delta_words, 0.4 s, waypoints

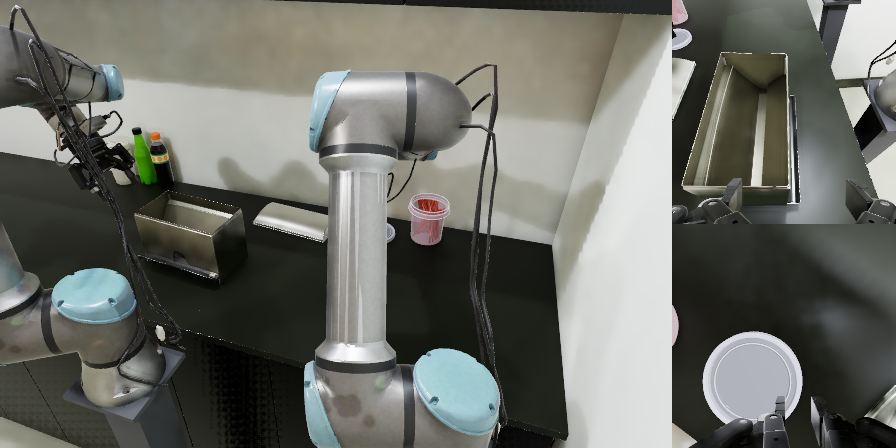R 62 686 1090, 2 100 1, -95 3 -31, 26. L -524 528 963, 52 82 -24, -42 0 -91, 87. Camera 744, 0 54 84, 100 1 0

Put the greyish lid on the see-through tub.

R right 1 down 42 near 17 tipnear 1 ccw 3 tipleft 1 open 1 L right 0 tipaway 0
